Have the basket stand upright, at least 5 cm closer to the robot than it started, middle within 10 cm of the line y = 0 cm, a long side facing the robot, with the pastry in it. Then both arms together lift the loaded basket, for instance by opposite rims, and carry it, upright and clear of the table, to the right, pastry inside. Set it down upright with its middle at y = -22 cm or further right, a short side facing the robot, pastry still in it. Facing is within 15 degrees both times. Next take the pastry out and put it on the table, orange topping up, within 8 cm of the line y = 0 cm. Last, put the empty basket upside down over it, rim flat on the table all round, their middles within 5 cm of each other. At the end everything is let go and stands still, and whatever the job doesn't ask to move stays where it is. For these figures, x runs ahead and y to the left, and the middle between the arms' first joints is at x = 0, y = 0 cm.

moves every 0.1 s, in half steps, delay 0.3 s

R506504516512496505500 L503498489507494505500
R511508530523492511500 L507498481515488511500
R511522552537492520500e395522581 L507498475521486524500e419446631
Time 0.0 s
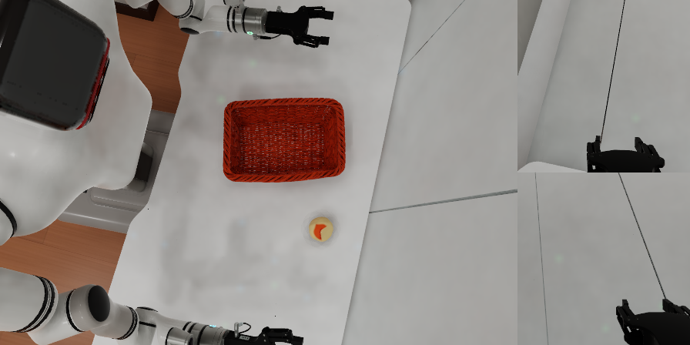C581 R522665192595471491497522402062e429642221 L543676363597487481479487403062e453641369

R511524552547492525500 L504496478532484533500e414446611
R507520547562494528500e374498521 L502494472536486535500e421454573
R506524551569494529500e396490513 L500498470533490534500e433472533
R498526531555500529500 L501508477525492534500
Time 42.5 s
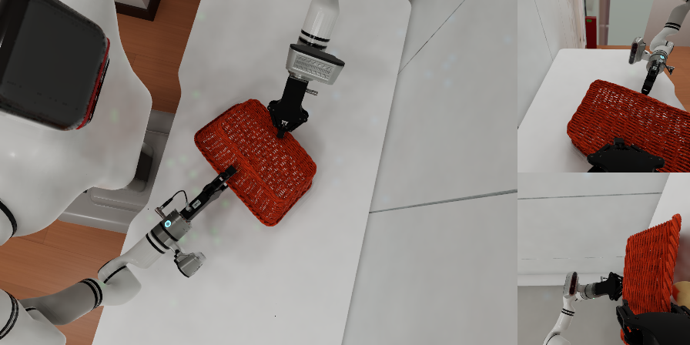C581 R489688283573501568499600499062e410639212 L515690303477571434405500533000e490615378

R469530477495506507500 L483520499
R470554481491502511500 L476520497506500500500
R474566486489500512500 L472520498
R476568492489500512500 L473518500
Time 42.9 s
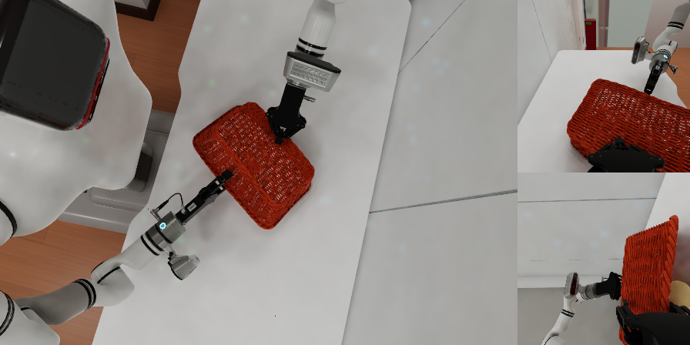C581 R486691280575504566497600497063e408639213 L513692300477570432406501533000e490617376

R487540501495500507500 L486516505
R493534501497498505500 L486516502e481516506
R492542500495498507500 L482516498e478518506
R493534501496500504500 L483516499
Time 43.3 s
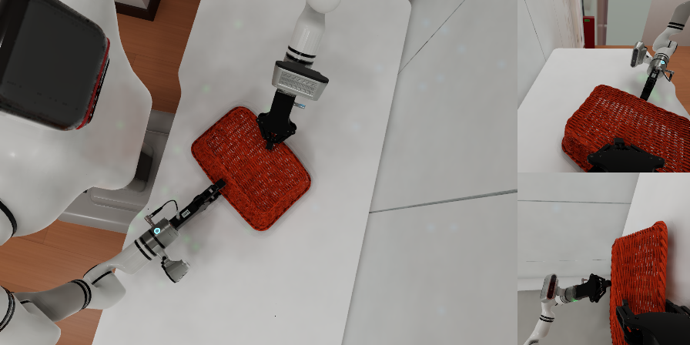C581 R481703277575515565489599490063e408640215 L508694298476571434406500533000e487619378

R486520496 L487512504
R481514490496498504500 L484510503
R479514489494498505500 L486506505
R480512486496500504500 L490506507
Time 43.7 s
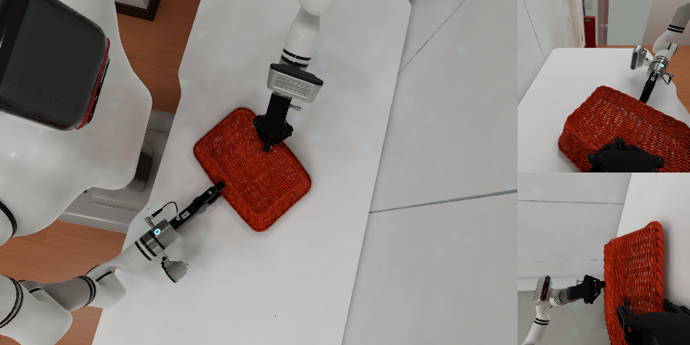C581 R480707276575516565488599490061e410642219 L507695296478571433405501532000e485621379

R481512485 L495506510
R481514485 L497506508
R484512485 L497508508
R484510488 L498508507
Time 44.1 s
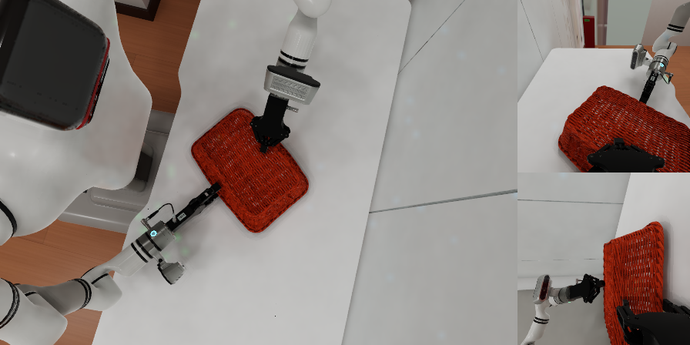C581 R478708275574517565487599489061e408641218 L505695296477571433406500533000e484622379

R482508486 L498508507
R487508488 L498506507
R492508494 L498506507
R495510497 L498506507
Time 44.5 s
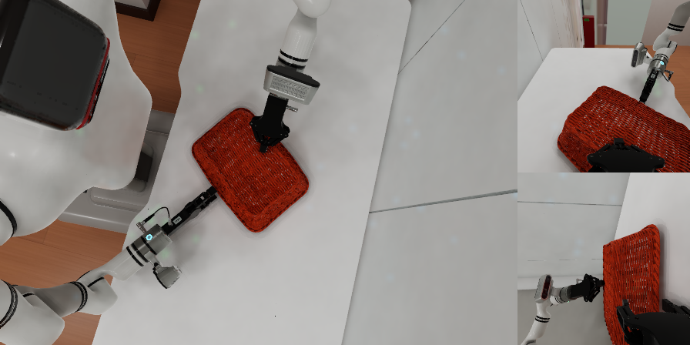C581 R475708273574517565487599489061e408641217 L505695296477571434406500533000e484622379

R496510498 L498506507
R496512498 L498504507
R500500500500500500500 L500500500
hold
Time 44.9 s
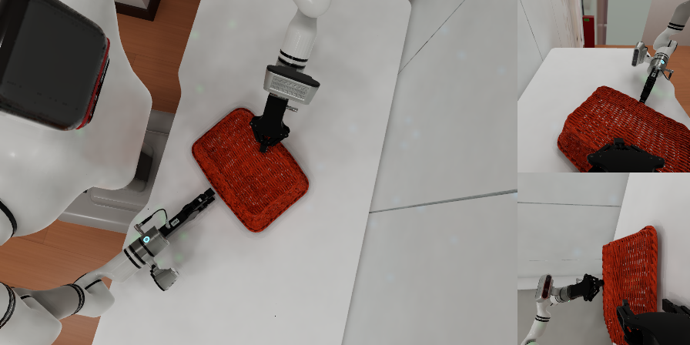C581 R474708272574517565487598488061e407641217 L505695296477571434406500533000e484622379

hold
R497504497
R499504499
hold
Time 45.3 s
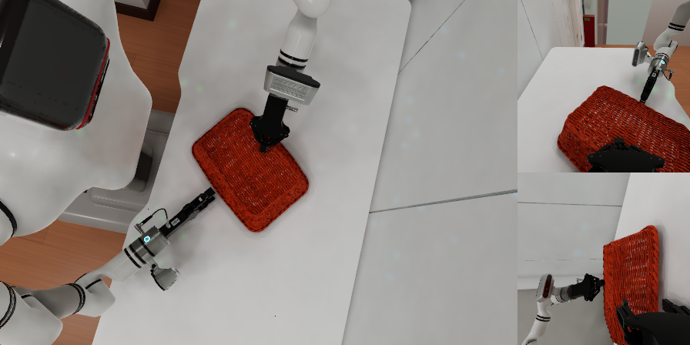C581 R475707272574517565488599489062e407641217 L505695296477571434405500533000e484622379

hold
hold
R485494489 L501482501499500499540
R472486477 L503464503499500499540
R458468465 L515444511499498501540
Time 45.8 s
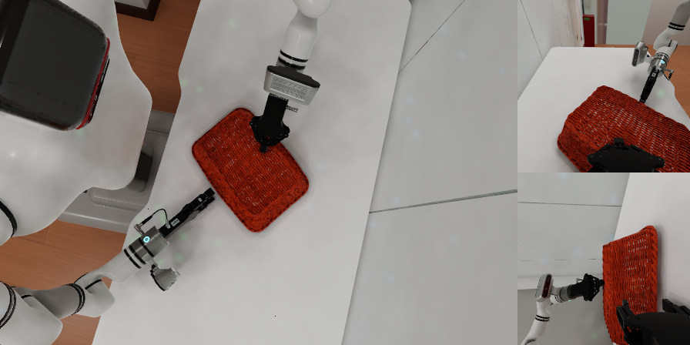C581 R474707272574517565487599488062e406640216 L505695296477572434406500533000e484621380

R455452462 L523430517499498501534
R458442465 L533430522497500500521
R465438470 L540434526497502500510
R478462482e459462478 L526460517
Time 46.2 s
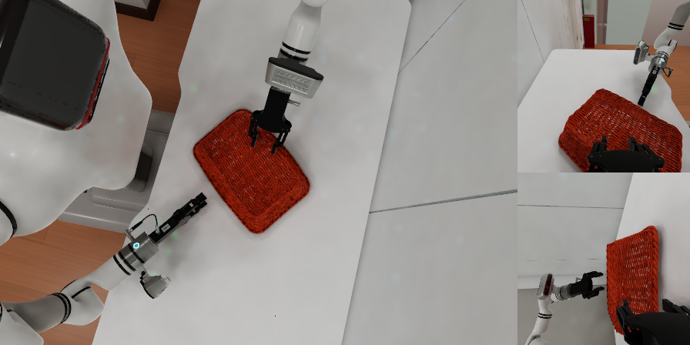C581 R469702268574516565488599489062e401636211 L506688298477572435405499533046e485618382

R489492491e479488500 L508482500e500502500
L499494496e493510498
L497496494
R503496500 L497496497
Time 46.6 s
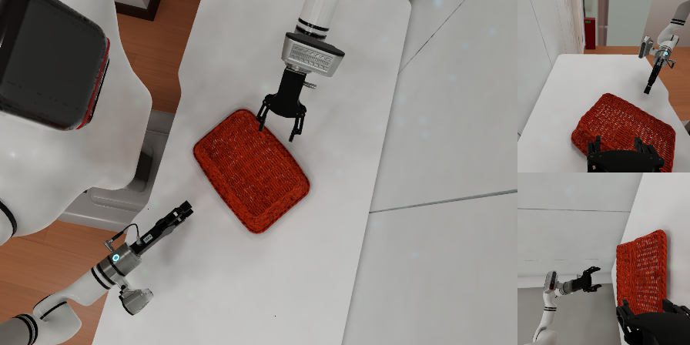C581 R464693263574518565487598488062e391627202 L512678302477572434406500533061e489613384

L500496497
L500496497
hold
hold
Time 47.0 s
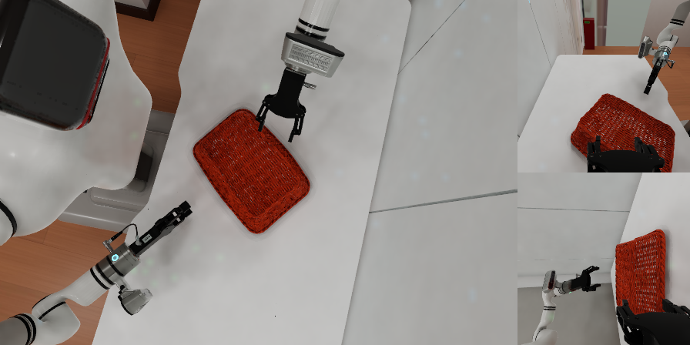C581 R463693263574518565487598488062e390627203 L512678302476572434406500534061e488613383

hold
hold
hold
hold
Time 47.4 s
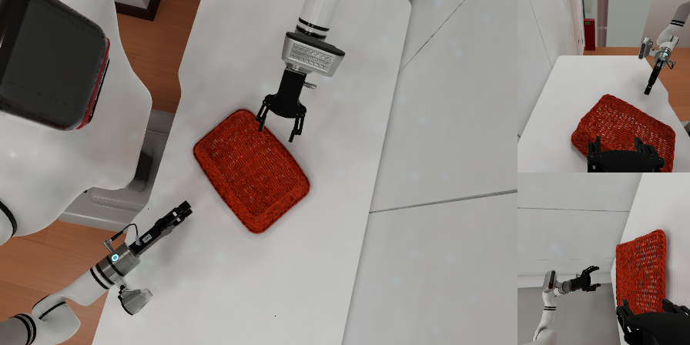C581 R463693263574518565487598488062e390627203 L512678302477571434406500533061e488614383

hold
hold
hold
hold
